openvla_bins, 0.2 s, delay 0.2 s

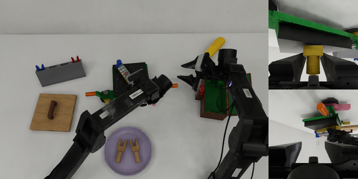R 201 -76 866, -82 -9 57, -39 82 -42, 54. L -7 -29 928, -42 -31 85, -84 49 -24, 32. Camera 885, -2 -47 -88

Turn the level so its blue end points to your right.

128 128 128 128 128 128 156 124 129 124 128 142 154 0
